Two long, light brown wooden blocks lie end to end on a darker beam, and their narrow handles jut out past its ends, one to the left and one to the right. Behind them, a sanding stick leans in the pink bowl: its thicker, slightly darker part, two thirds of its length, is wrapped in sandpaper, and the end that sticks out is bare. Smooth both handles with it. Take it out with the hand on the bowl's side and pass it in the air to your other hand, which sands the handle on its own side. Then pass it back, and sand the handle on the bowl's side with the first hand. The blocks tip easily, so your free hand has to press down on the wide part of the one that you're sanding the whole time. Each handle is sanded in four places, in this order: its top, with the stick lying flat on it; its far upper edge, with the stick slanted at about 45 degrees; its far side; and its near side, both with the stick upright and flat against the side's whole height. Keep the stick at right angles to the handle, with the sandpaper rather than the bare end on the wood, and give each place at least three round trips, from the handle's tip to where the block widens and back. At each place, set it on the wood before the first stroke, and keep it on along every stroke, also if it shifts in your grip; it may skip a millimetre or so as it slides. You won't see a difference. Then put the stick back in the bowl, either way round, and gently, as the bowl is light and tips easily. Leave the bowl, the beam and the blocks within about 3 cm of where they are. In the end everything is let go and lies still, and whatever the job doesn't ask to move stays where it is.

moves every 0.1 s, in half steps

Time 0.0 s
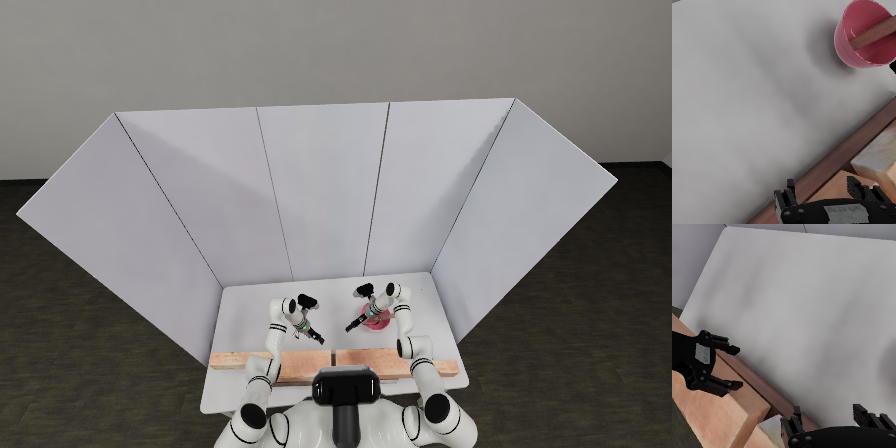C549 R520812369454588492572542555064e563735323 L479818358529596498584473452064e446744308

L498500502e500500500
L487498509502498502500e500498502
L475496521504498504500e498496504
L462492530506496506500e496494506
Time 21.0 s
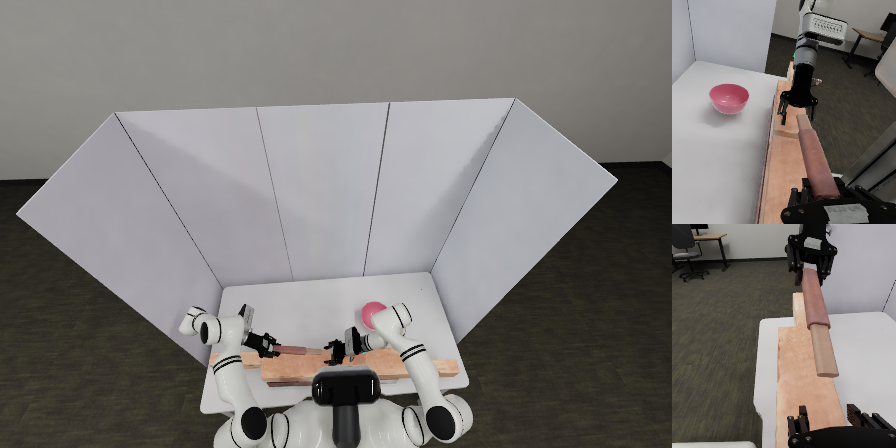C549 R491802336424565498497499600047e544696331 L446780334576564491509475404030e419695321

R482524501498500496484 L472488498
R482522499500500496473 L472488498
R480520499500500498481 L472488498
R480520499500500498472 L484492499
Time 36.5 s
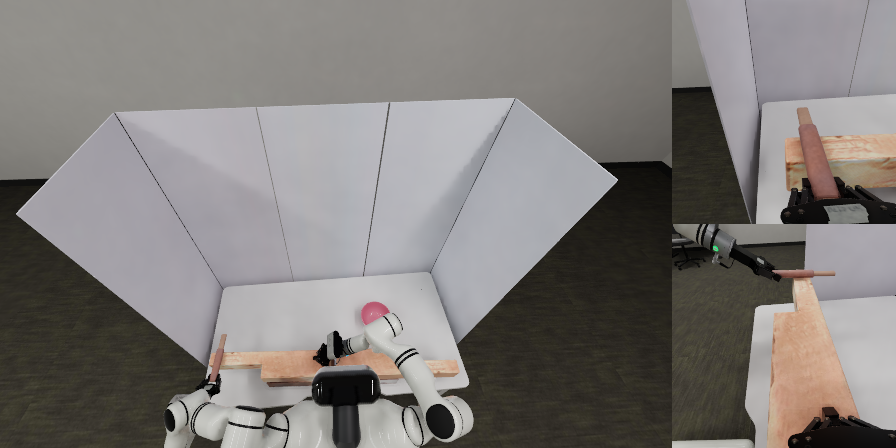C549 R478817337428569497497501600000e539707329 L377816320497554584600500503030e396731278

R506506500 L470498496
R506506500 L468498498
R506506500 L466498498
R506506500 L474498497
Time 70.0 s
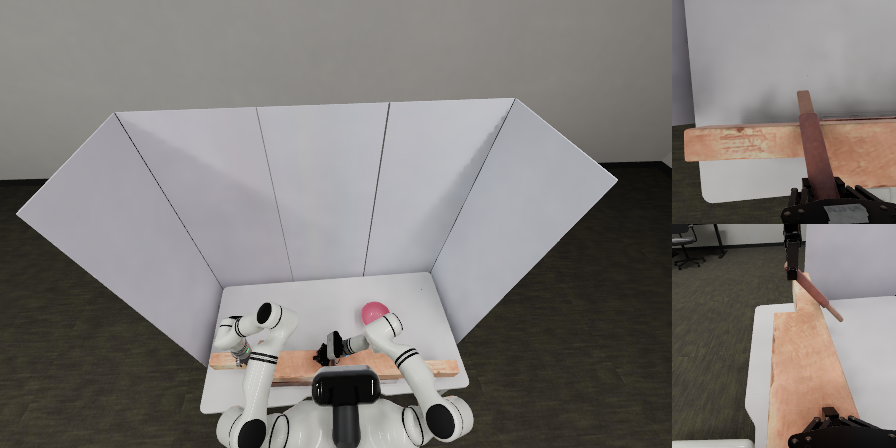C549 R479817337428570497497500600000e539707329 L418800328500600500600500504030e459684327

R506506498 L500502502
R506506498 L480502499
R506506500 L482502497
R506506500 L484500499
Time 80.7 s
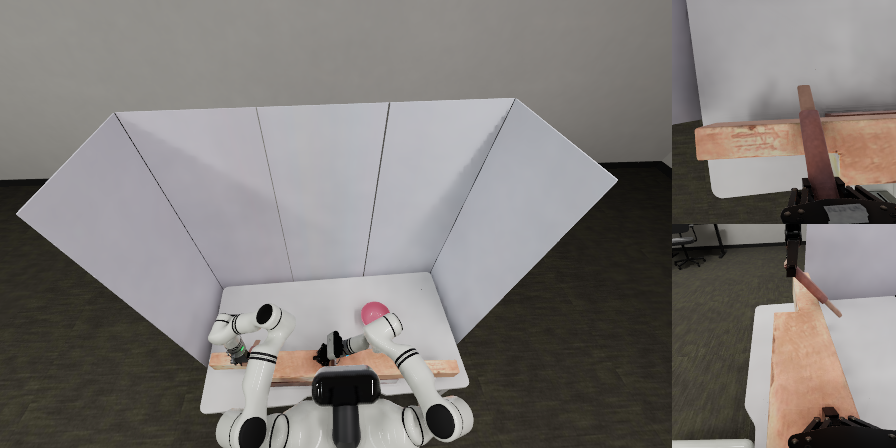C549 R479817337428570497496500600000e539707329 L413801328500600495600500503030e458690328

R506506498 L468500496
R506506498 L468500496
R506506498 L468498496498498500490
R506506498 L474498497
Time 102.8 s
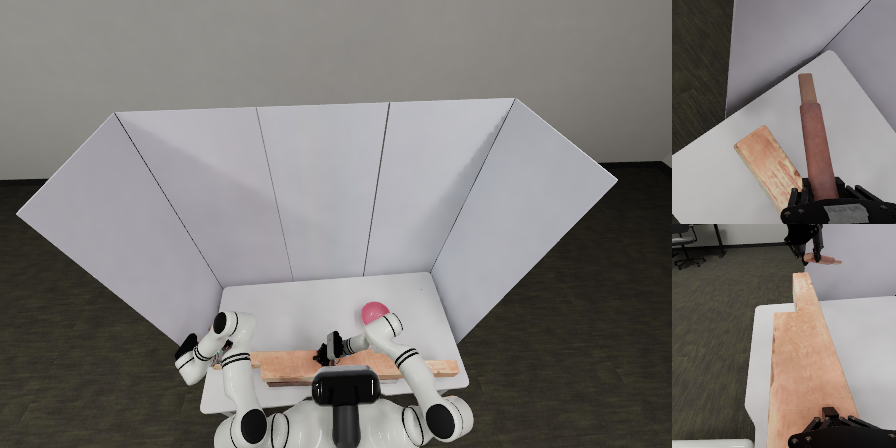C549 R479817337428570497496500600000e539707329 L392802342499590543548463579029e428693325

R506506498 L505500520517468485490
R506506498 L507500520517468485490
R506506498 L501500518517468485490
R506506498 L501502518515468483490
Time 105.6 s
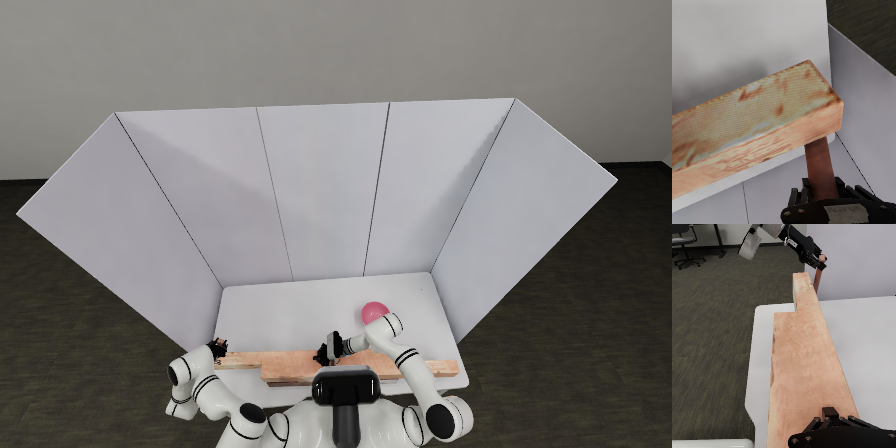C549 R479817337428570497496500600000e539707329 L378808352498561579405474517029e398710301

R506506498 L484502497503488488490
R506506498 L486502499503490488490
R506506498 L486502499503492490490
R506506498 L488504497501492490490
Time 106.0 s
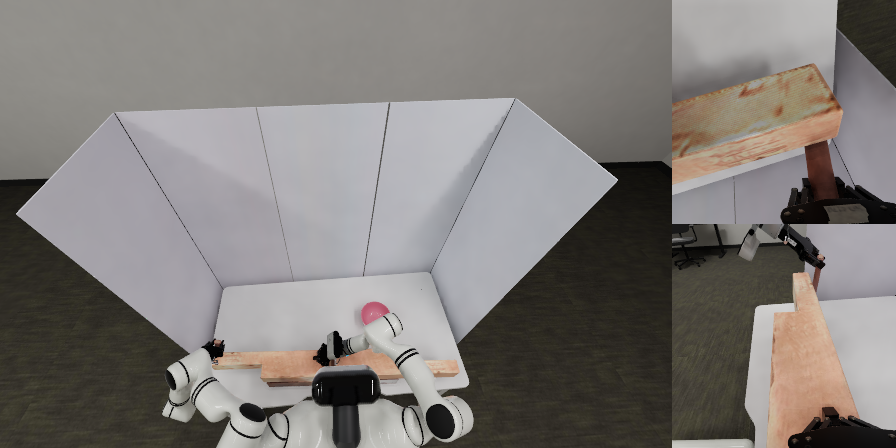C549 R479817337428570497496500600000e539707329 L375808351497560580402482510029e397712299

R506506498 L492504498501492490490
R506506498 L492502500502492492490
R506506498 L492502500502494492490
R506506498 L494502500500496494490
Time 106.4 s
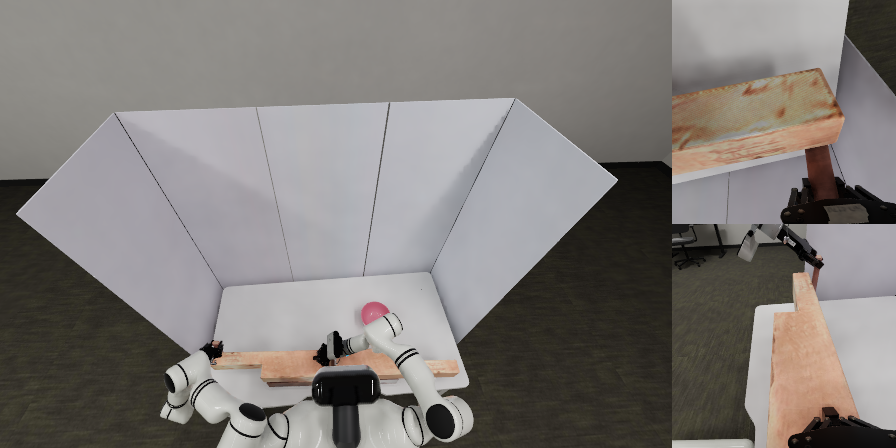C549 R479817337428570497496500600000e539707329 L374809351498560580401488506029e396713298

R506506498 L494502500500496496490
R506506498 L494502502500494494490
R506506498 L494500502502494494490
R506506498 L494500502502496496490
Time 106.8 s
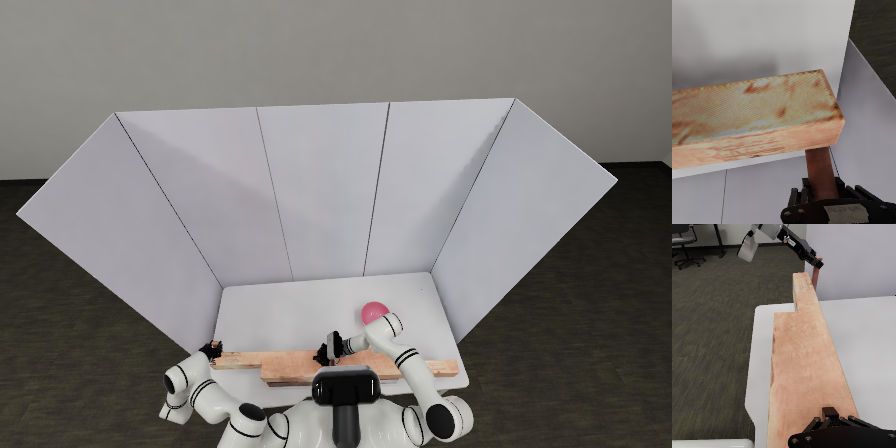C549 R479817337428570497496500600000e539707329 L373809350497560580400491503029e396713297

R506506498 L494502500500496496490
R506506498 L496502500500496494490
R506506498 L494502500500496494490
R506506498 L494500500502496496490
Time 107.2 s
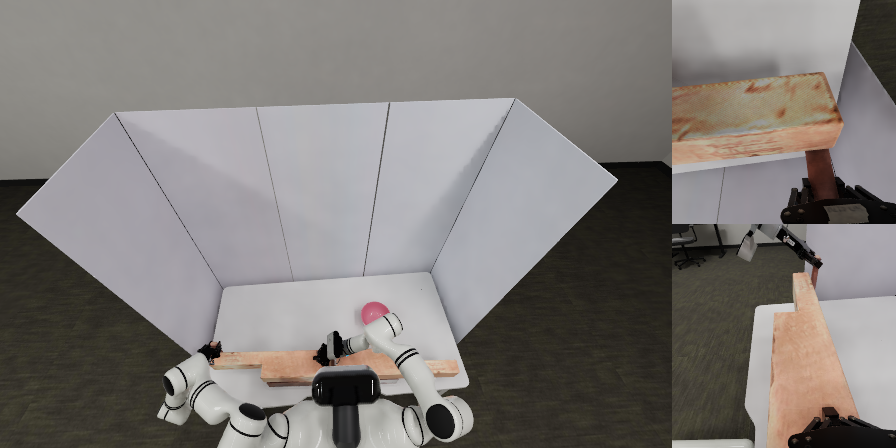C549 R479817337428570497496500600000e539707329 L372809350498560580400495501029e396713296

R506506498 L496500502502496496490
R506506498 L496502502500494494490
R506506498 L496500502500494494490
R506506498 L494500502502496494490
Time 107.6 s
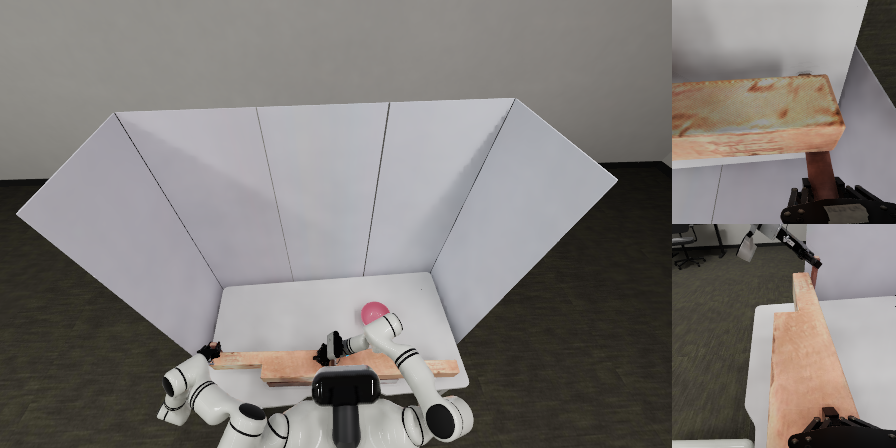C549 R479817337428570497496500600000e539707329 L371810350497560580400499498029e396714296

R506506498 L494500502
R506506498
R506506498
R506506498 L500498504
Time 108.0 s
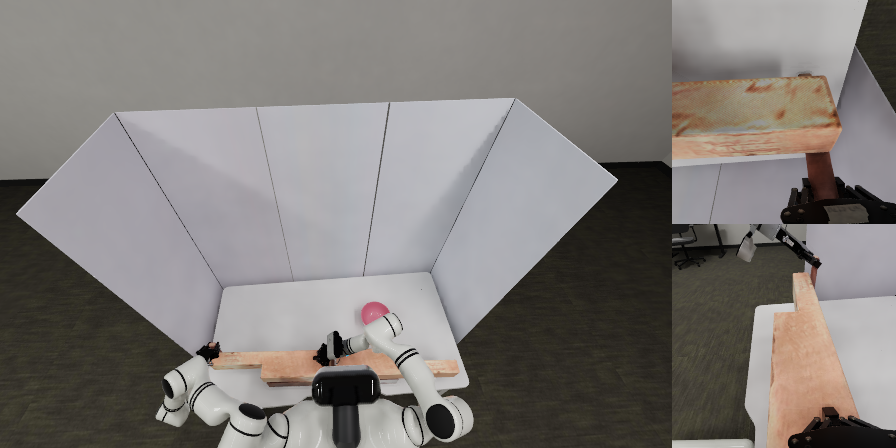C549 R479817337428570497496500600000e539707329 L370810349498560580400500497029e395714295

R506506498 L500498504
R506506498
R506506498
R506506498
R506506498
R506506498
R506506498
R506506498
R506506498
R506506498
R506506498 L500500498
R506506498 L500500496
R506506498 L500500494
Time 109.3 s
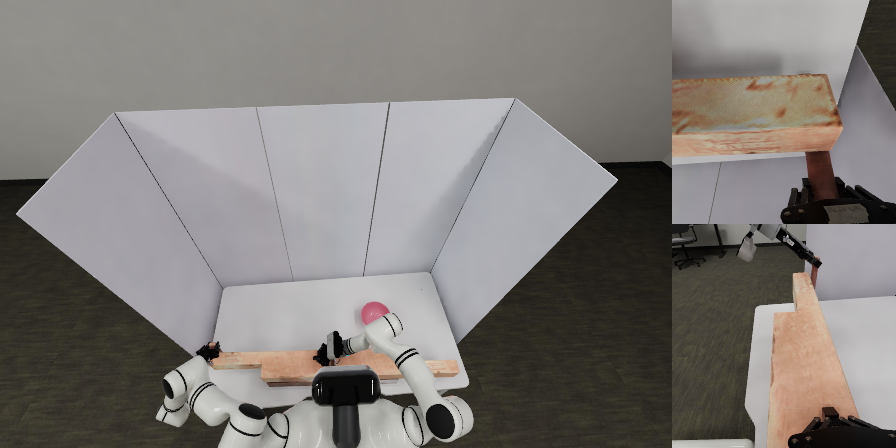C549 R479817337428570497496500600000e539707329 L370810349498559581400500497029e395715295

R506506498 L500500492
R506506498 L500498494
R506506498 L498498494
R506506498 L498500496
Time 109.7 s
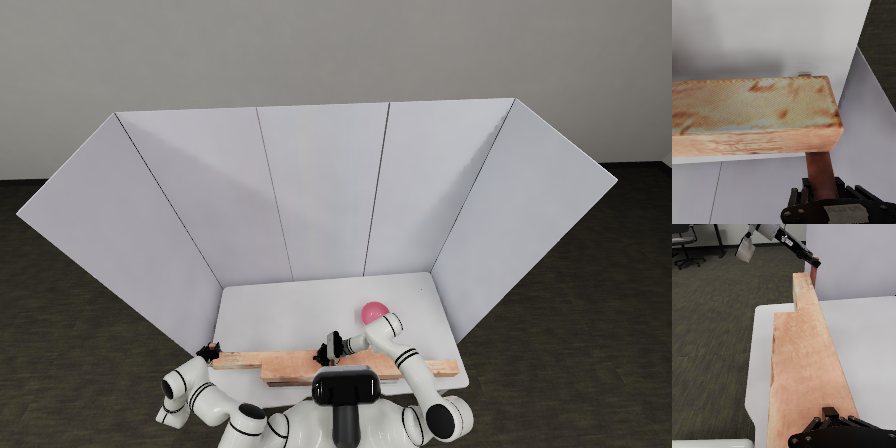C549 R479817337428570497496500600000e539707329 L371810349498559581400500497029e395714295

R506506498 L498500500
R506506498 L510500501
R506506498 L522500501496500502490
R506506498 L516500501
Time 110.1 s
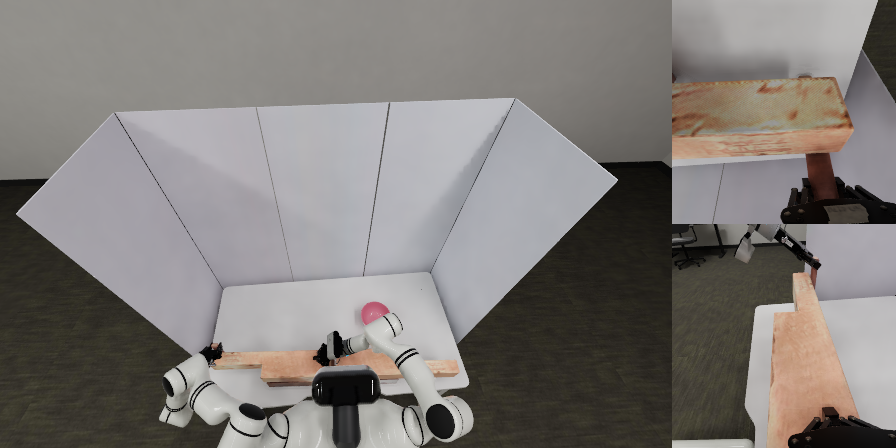C549 R479817337428570497496500600000e539707329 L374810349497560580400500497030e396713296

R506506498 L514498503
R506506498 L520498499
R506506498 L528498502
R506506498 L528498504
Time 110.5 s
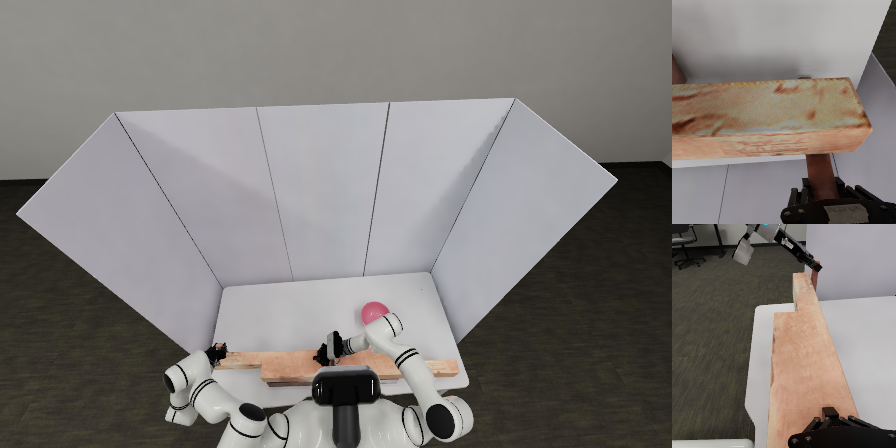C549 R479817337428570497496500600000e539707329 L378810349497560580400500497030e396712298

R506506498 L526498503
R506506498 L528496504
R506506498 L528496504
R506506498 L522498503
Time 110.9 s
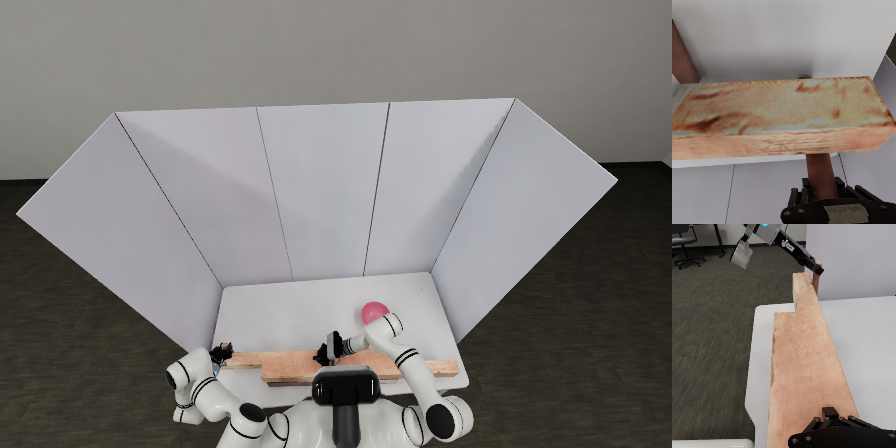C549 R479817337428570497496500600000e539707329 L384810349497560580400500497030e397711300

R506506498 L520498503
R506506498 L526498501498500500490
R506506498 L532498502
R506506498 L530498504
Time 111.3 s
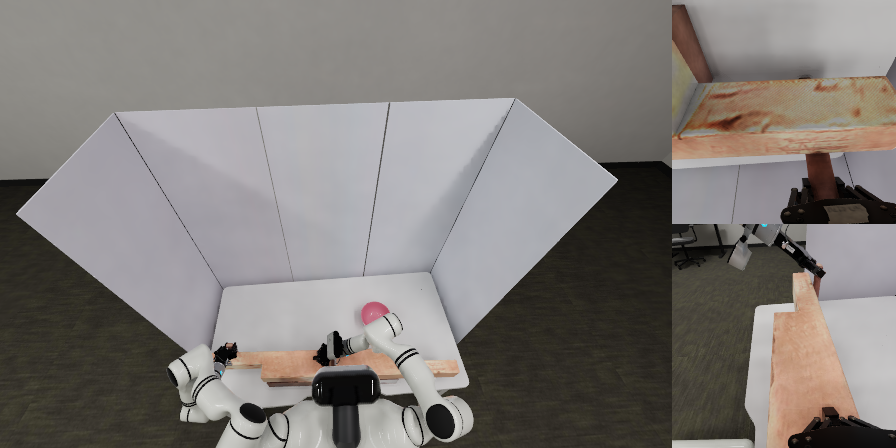C549 R479817337428570497496500600000e539707329 L389810349497561579400500496030e398710301

R506506498 L528498504
R506506498 L532500504
R506506498 L532500502
R506506498 L526500501
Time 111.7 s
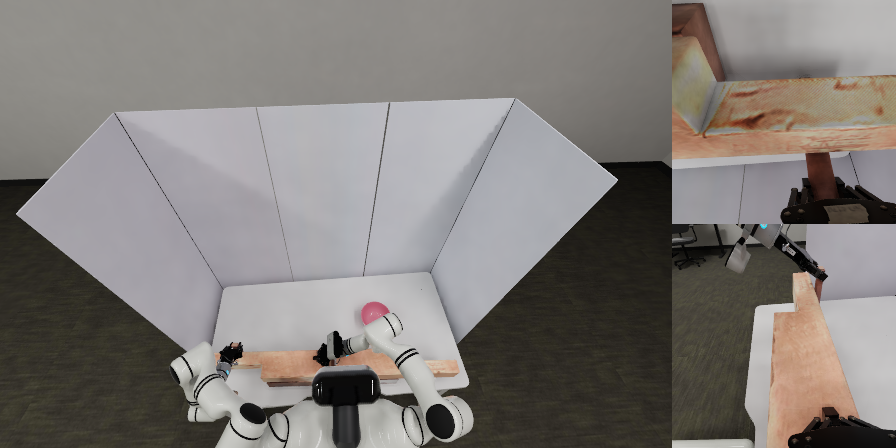C549 R479817337428570497496500600000e539707329 L394810349497561579400499496030e399710303

R506506498 L524500501
R506506498 L528498502
R506506498 L532500502
R506506498 L532500504
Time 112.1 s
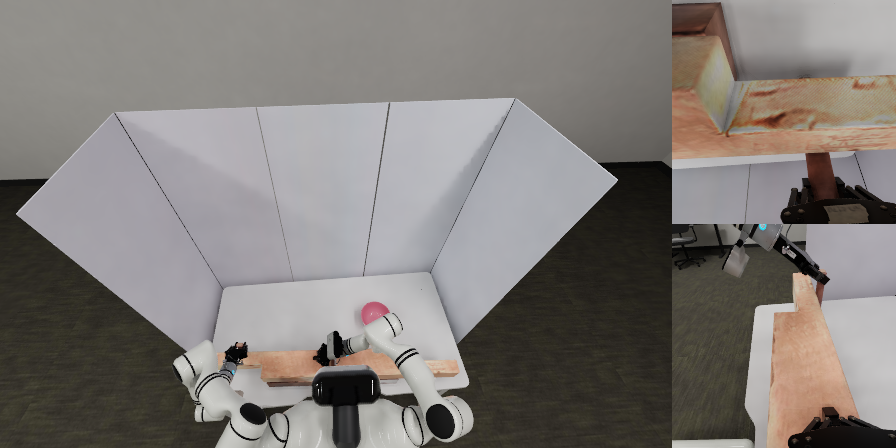C549 R479817337428570497496500600000e539707329 L400810349497561579400499496030e400711304

R506506498 L532500502
R506506498 L532498502498500498490
R506506498 L532500502
R506506498 L524500503
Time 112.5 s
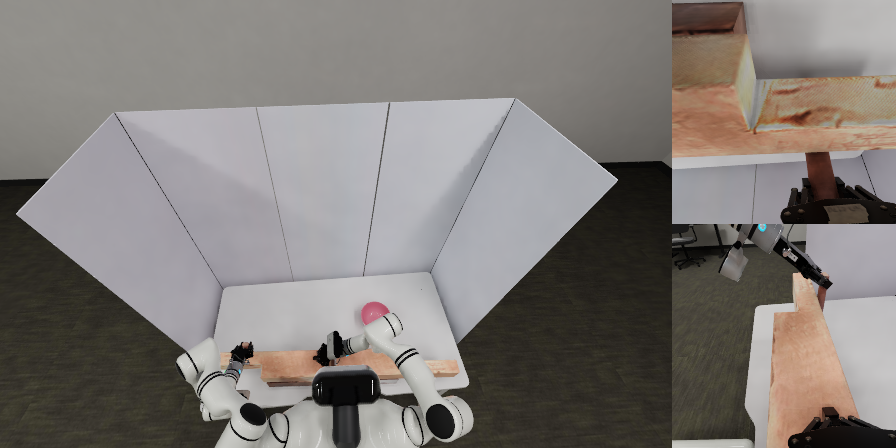C549 R479817337428570497496500600000e539707329 L406810350497562579400500496030e402711306

R506506498 L524500501
R506506498 L528500502
R506506498 L534500502
R506506498 L532500502
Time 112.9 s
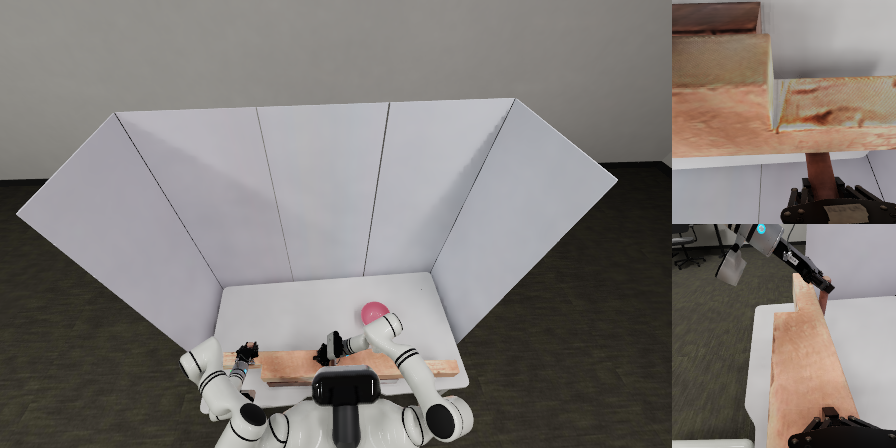C549 R479817337428570497496500600000e539707329 L411810350497562579400500496030e403712307

R506506498 L532500502
R506506498 L532500502
R506506498 L532500500
R506506498 L526500499
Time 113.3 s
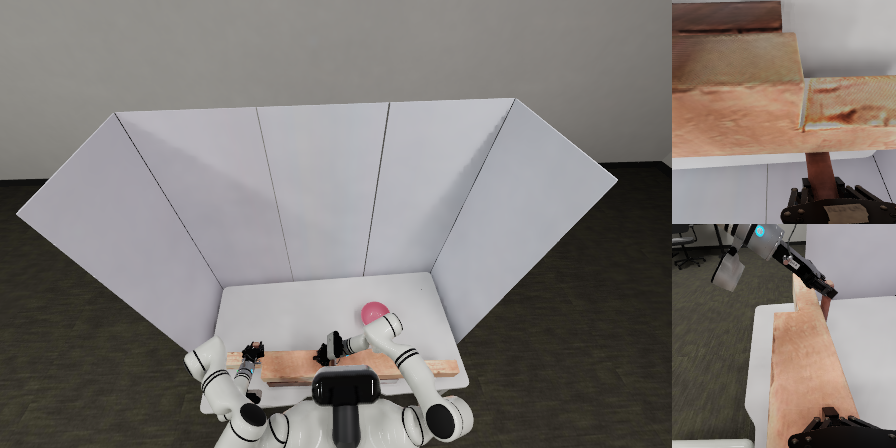C549 R479817337428570497496500600000e539707329 L417810350497562579400500496030e405714308

R506506498 L502500498498502500490
R506506498 L480500497
R506506498 L480498499
R506506498 L478500499
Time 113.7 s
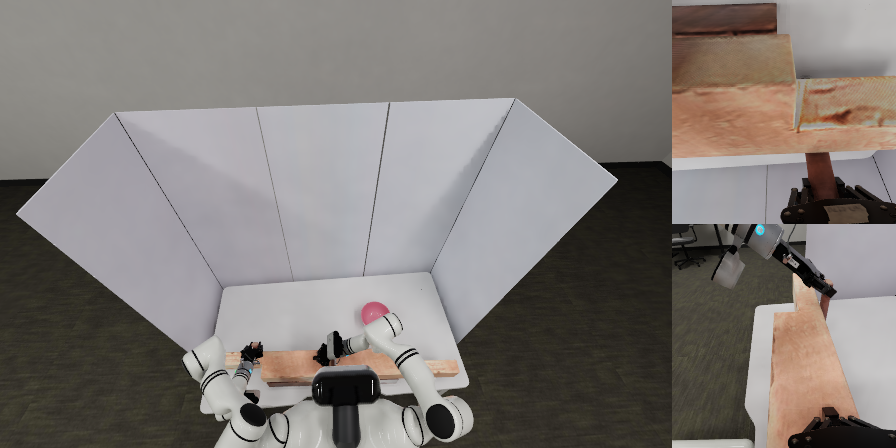C549 R479817337428570497496500600000e539707329 L415810350498562578400501497030e404713308

R506506498 L474500499
R506506498 L466500496
R506506498 L468498496498500502490
R506506498 L468500496
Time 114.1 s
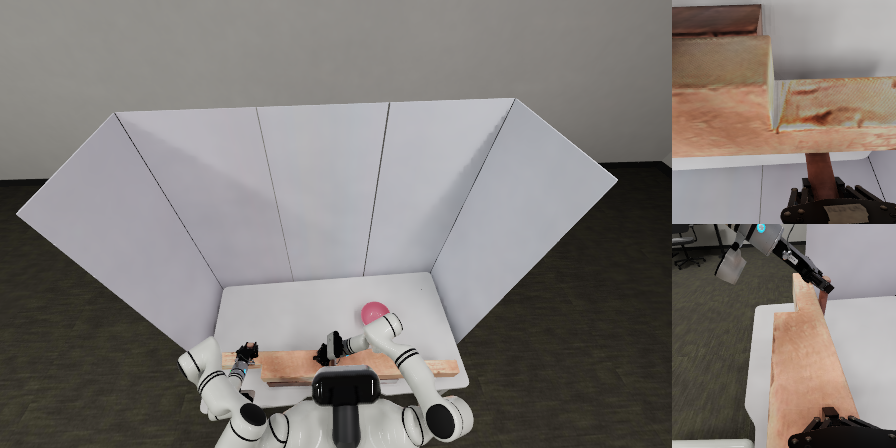C549 R479817337428570497496500600000e539707329 L410810350498563578400501497030e402711306

R506506498 L466500498
R506506498 L466500498
R506506498 L474498499
R506506498 L474498497
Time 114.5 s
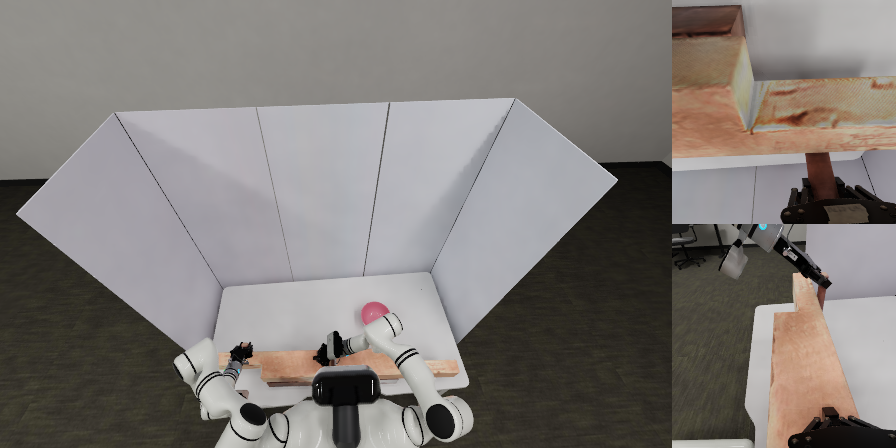C549 R479817337428570497496500600000e539707329 L404810349498563578400500497030e401709305

R506506498 L472500496
R506506498 L466500496
R506506498 L466500496
R506506498 L466500496498500502490
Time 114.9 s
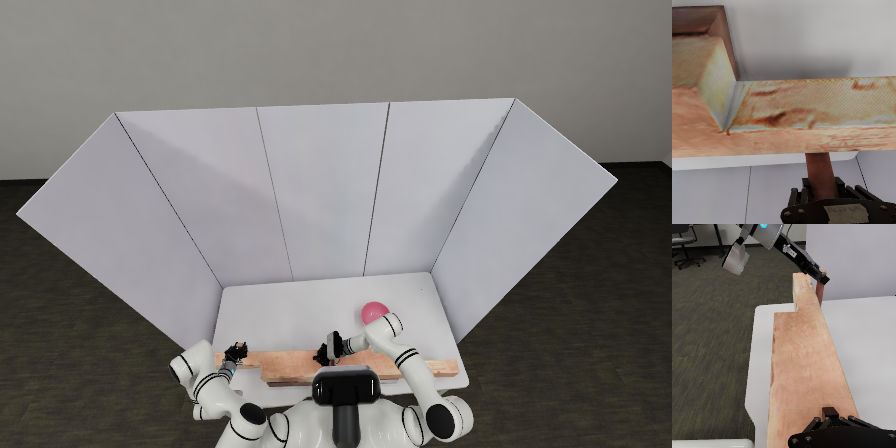C549 R479817337428570497496500600000e539707329 L399810349498563578400501496030e399708303

R506506498 L466500496
R506506498 L468500498
R506506498 L474500497
R506506498 L474500497
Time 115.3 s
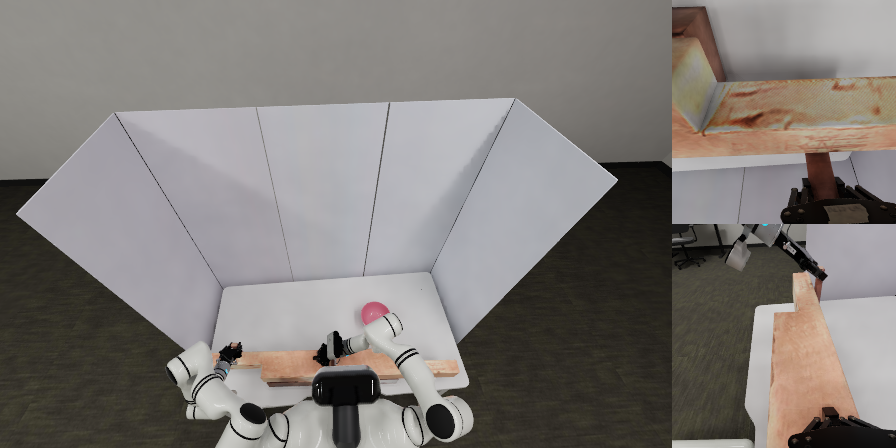C549 R479817337428570497496500600000e539707329 L393810349497563578400500496030e398708302

R506506498 L470500496
R506506498 L466498496498500502490
R506506498 L466500496
R506506498 L466500496
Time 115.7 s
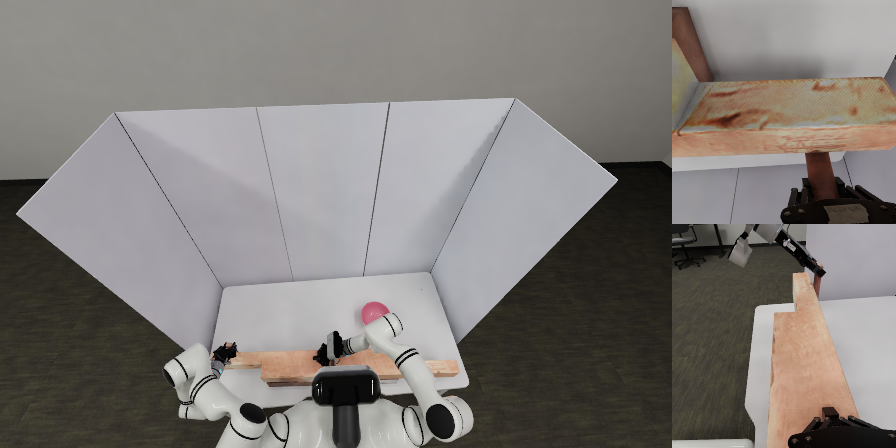C549 R479817337428570497496500600000e539707329 L387810349497563577400500496030e397707300

R506506498 L468500494
R506506498 L468500494
R506506498 L472500496
R506506498 L472500496496500502490
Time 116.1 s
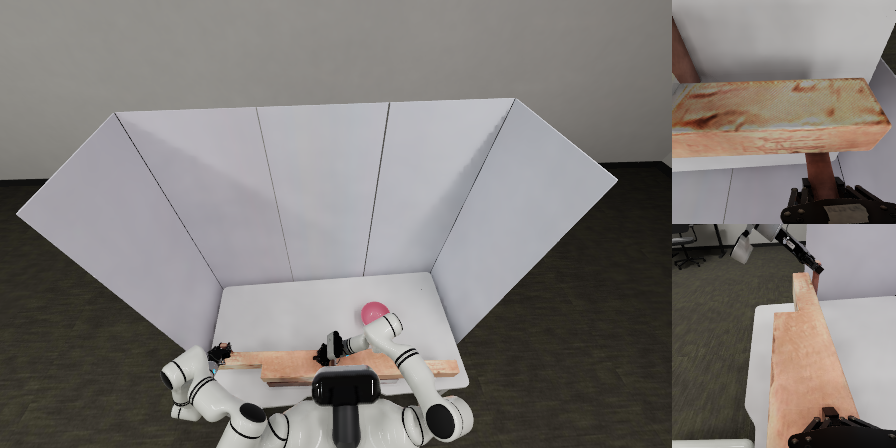C549 R479817337428570497496500600000e539707329 L382810349497564577400501496030e396707299

R506506498 L470500496
R506506498 L466500496
R506506498 L466500494
R506506498 L468500494
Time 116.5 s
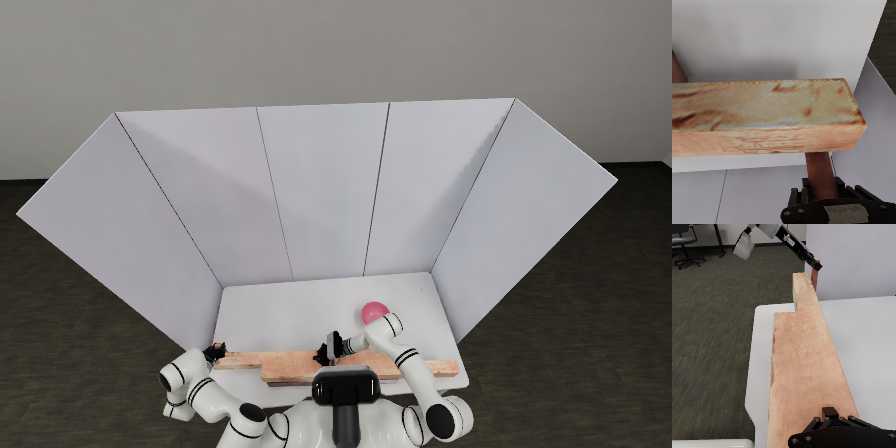C549 R479817337428570497496500600000e539707329 L376810348497564576400500496030e395708298

R506506498 L468500494
R506506498 L468500494
R506506498 L474502495
R506506498 L500504498496502500490
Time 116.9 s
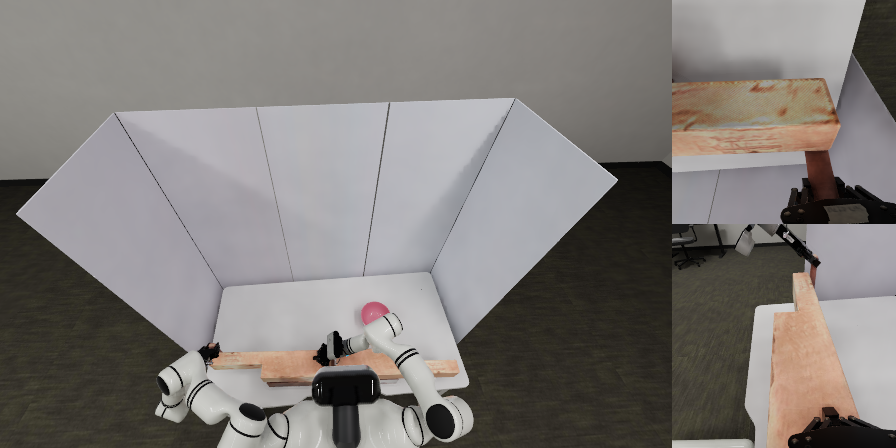C549 R479817337428570497496500600000e539707329 L371809348497565576400500496030e394708296

R506506498 L522504503
R506506498 L518502503
R506506498 L516498503498500502490
R506506498 L520498501
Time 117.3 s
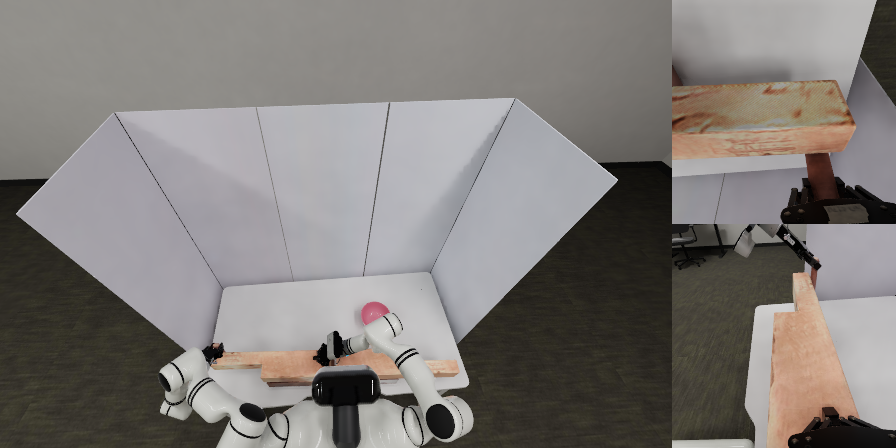C549 R479817337428570497496500600000e539707329 L375810348497566575400500497030e395707298

R506506498 L528498502
R506506498 L526498501
R506506498 L528498504
R506506498 L528498504498500500490
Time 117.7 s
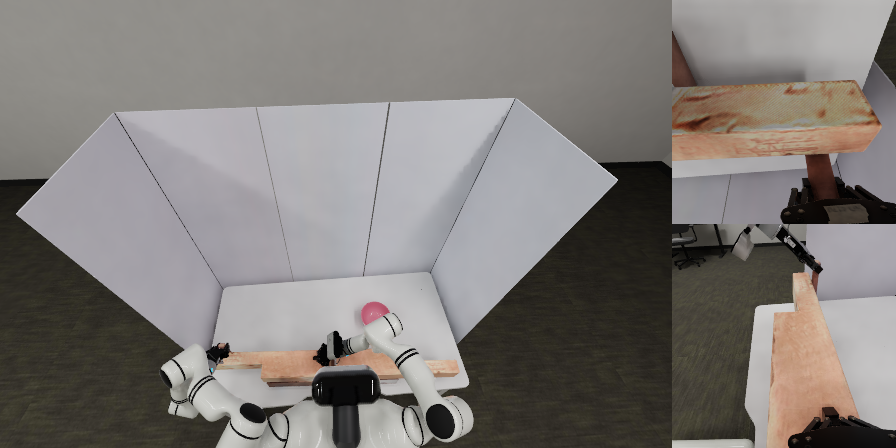C549 R479817337428570497496500600000e539707329 L381810349497566575400500497030e396706300

R506506498 L528496504
R506506498 L520496503
R506506498 L520498501
R506506498 L524498501
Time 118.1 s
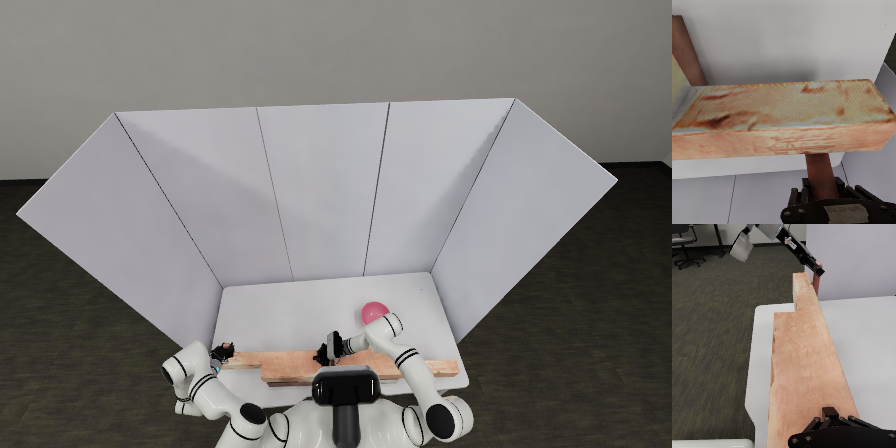C549 R479817337428570497496500600000e539707329 L386810349497567574400499497030e397704301

R506506498 L530498502
R506506498 L530498504
R506506498 L532500504
R506506498 L532500504
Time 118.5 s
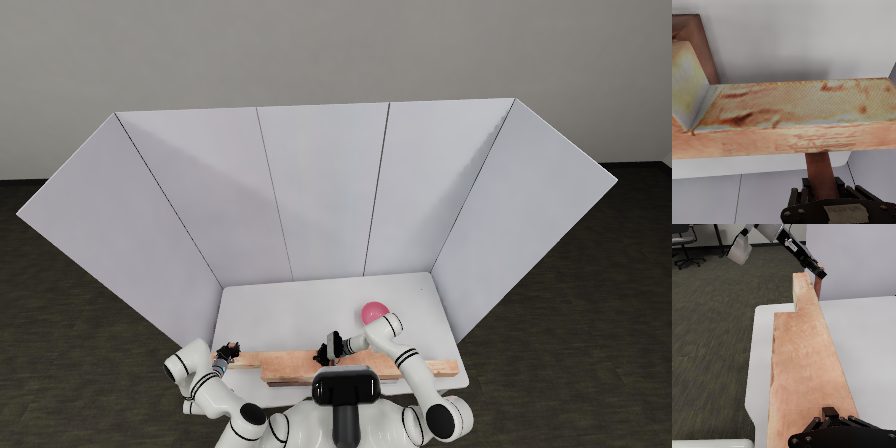C549 R479817337428570497496500600000e539707329 L392810349497567574400499497030e398704303

R506506498 L532500502
R506506498 L524500501
R506506498 L526500501498500498490
R506506498 L528498502
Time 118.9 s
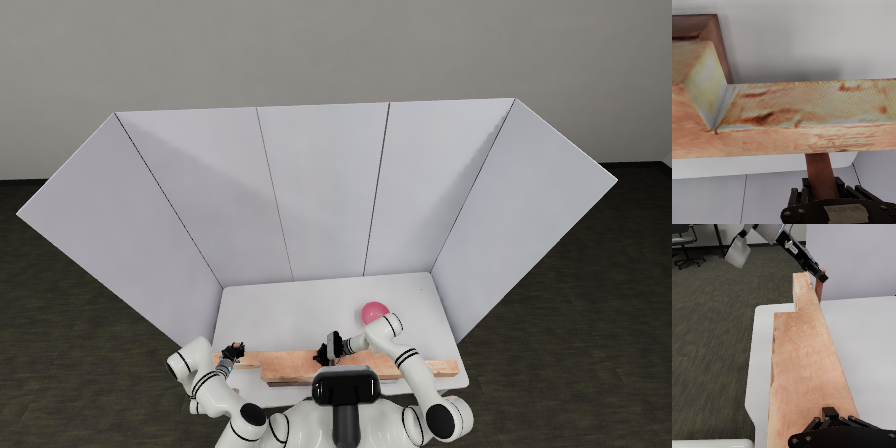C549 R479817337428570497496500600000e539707329 L397810349497567574400500496030e399704304

R506506498 L532498502
R506506498 L530500502
R506506498 L532500502
R506506498 L532500502
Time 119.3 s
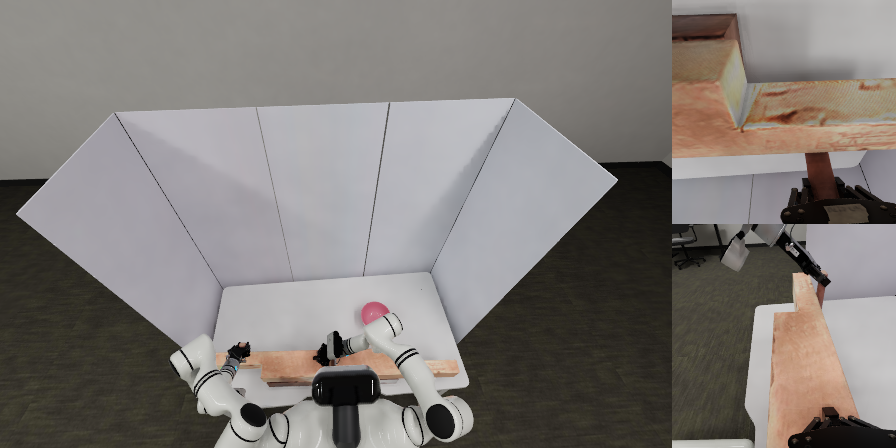C549 R479817337428570497496500600000e539707329 L403810349497568574400500496030e400704306

R506506498 L530500502
R506506498 L526500501
R506506498 L524500501
R506506498 L524500501
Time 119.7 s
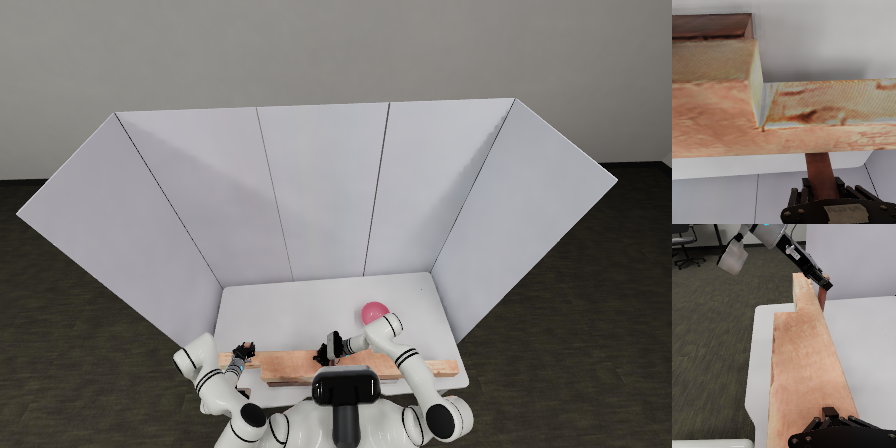C549 R479817337428570497496500600000e539707329 L408810349497568574400500496030e402705307

R506506498 L522500501
R506506498 L520500501
R506506498 L518500501
R506506498 L518500501
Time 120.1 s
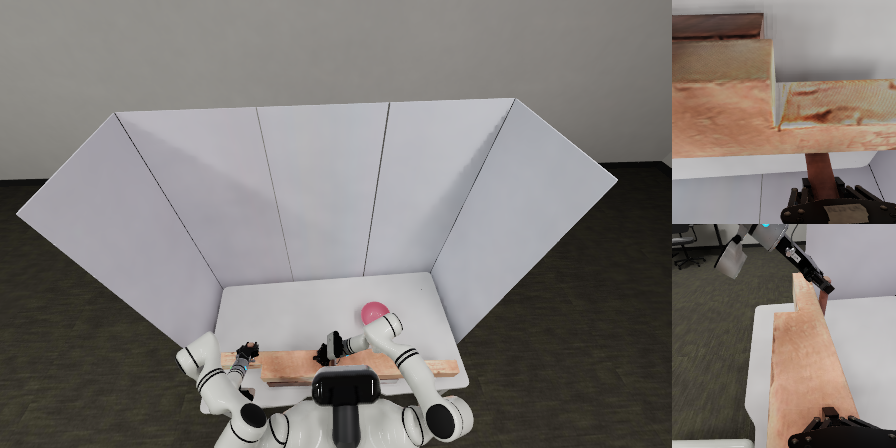C549 R479817337428570497496500600000e539707329 L411810350497568574400500496030e403706308

R506506498 L516500501
R506506498 L514498501
R506506498 L512498501
R506506498 L512500503
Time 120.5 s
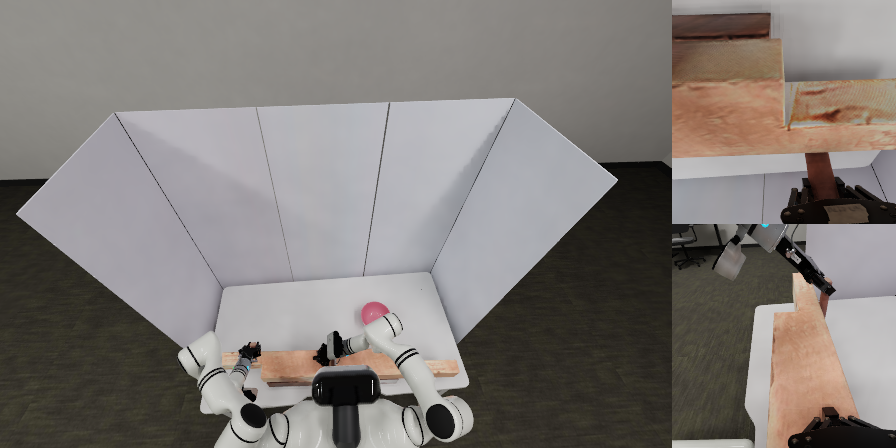C549 R479817337428570497496500600000e539707329 L414810350497568574400500496030e403707309

R506506498 L512500503
R506506498 L510500501
R506506498 L508500500
R506506498 L508500500498500500490
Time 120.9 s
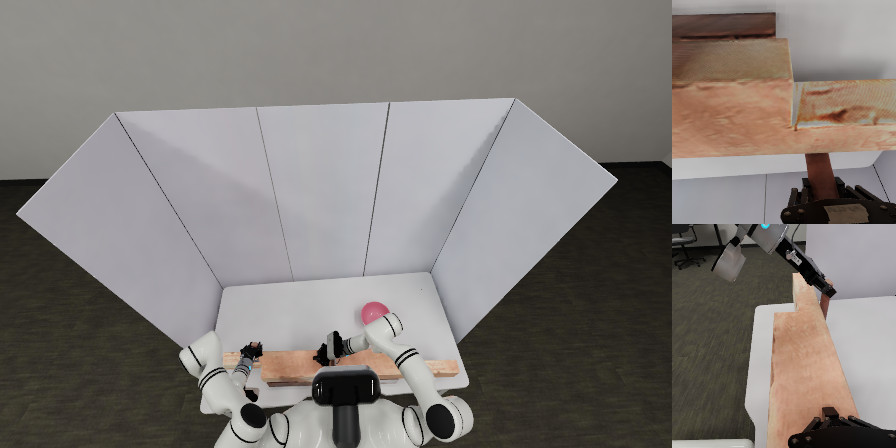C549 R479817337428570497496500600000e539707329 L415810350497568574400500496030e404707309

R506506498 L508498500
R506506498 L508498500
R506506498 L506500500
R506506498 L508500500
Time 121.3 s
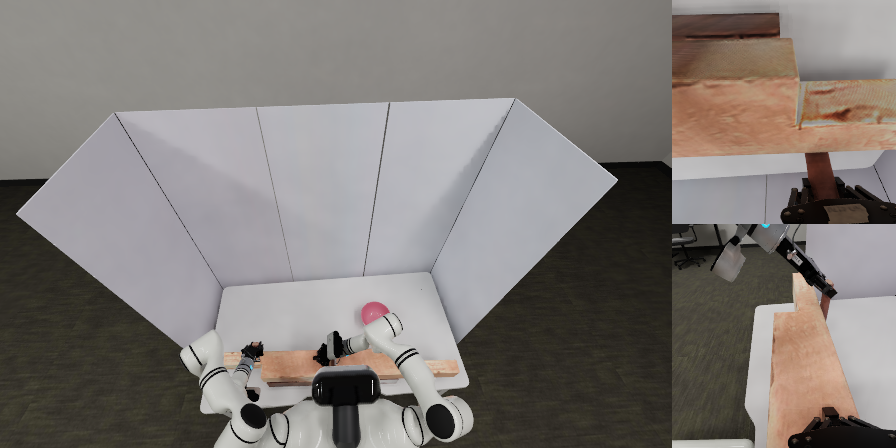C549 R479817337428570497496500600000e539707329 L416810350497568573400500496030e404707310

R506506498 L508500500
R506506498 L508500500
R506506498 L508500500
R506506498 L508500500
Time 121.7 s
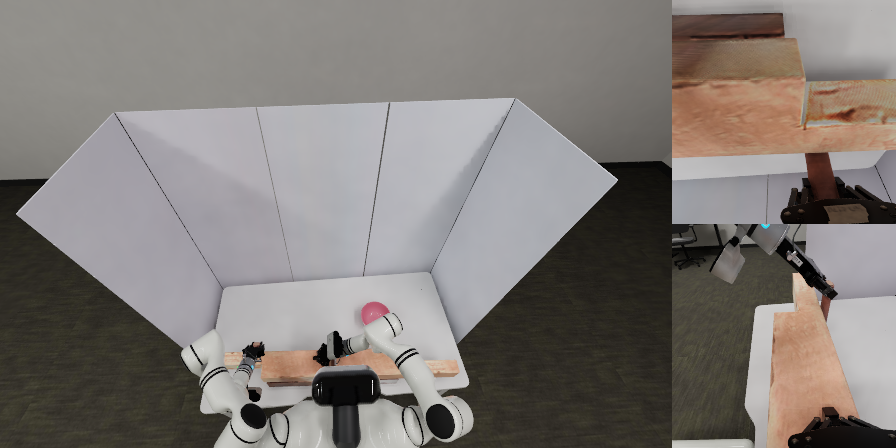C549 R479817337428570497496500600000e539707329 L417810350497568573400500496030e405707310

R506506498 L508500500
R506506498 L508498500
R506506498 L506498500
R506506498
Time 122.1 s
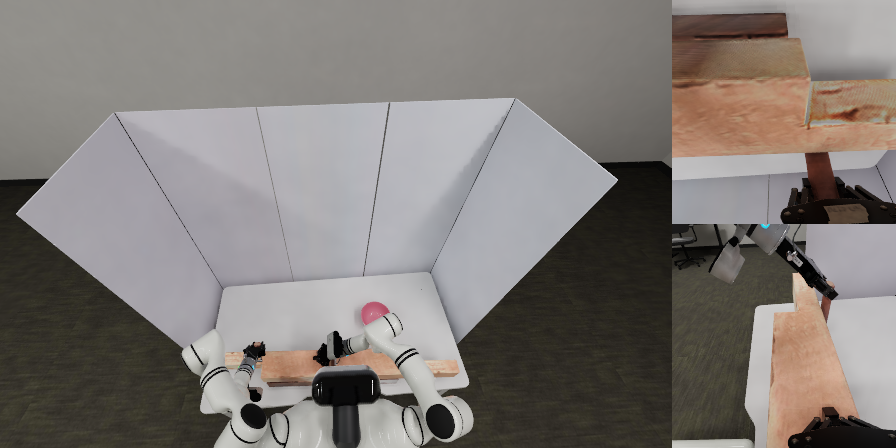C549 R479817337428570497496500600000e539707329 L418810350497568573400500496029e405707310

R506506498
R506506498
R506506498
R506506498
R506506498
R506506498
R506506498
R506506498
R506506498
R506506498
R506506498
R506506498
R506506498 L488500499
R506506498 L476502499
R506506498 L464502496
R506506498 L466500496498500502490
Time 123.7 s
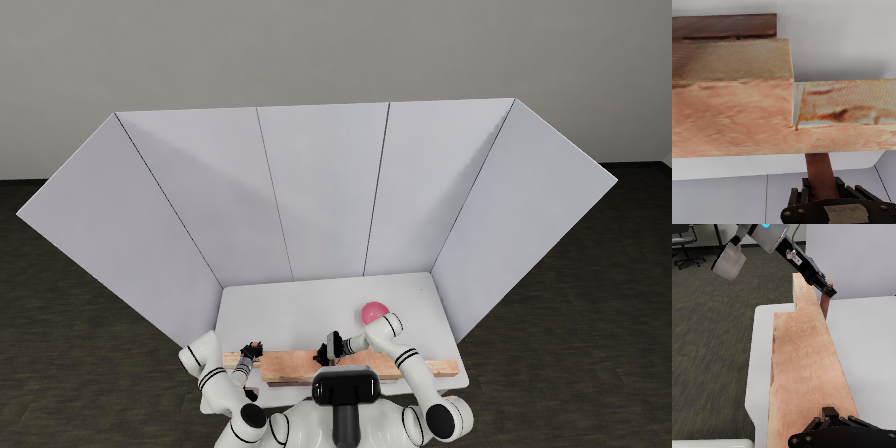C549 R479817337428570497496500600000e539707329 L415810350498568573400501497029e404706309

R506506498 L466500498
R506506498 L464500498
R506506498 L464500496
R506506498 L470500496
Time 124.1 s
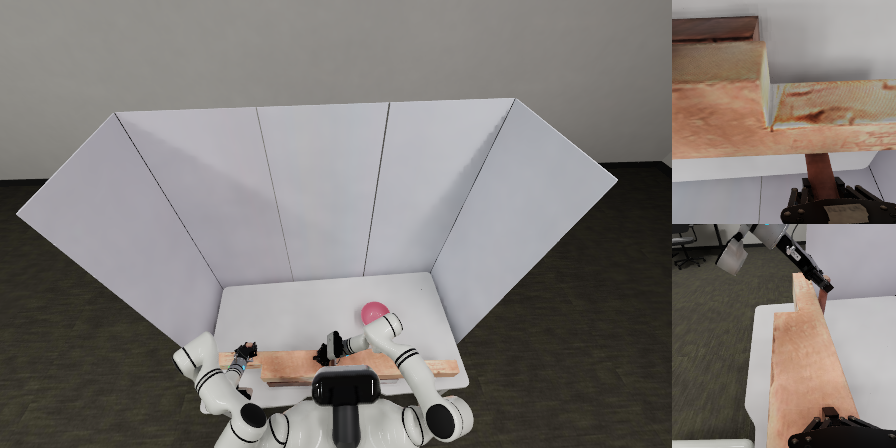C549 R479817337428570497496500600000e539707329 L409810349498569573400500497030e401704307

R506506498 L470500496
R506506498 L468500498
R506506498 L464500496498498500490
R506506498 L464500496
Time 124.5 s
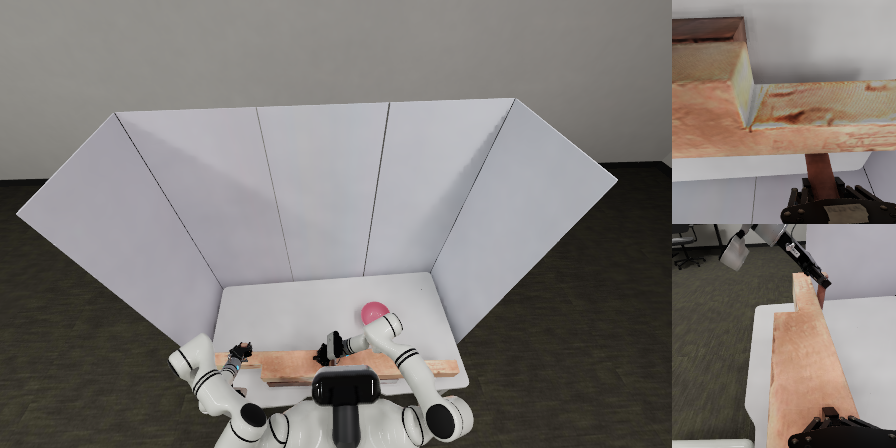C549 R479817337428570497496500600000e539707329 L403810349498569572400501497030e400703305

R506506498 L464500496
R506506498 L464500496
R506506498 L466500496
R506506498 L464500496
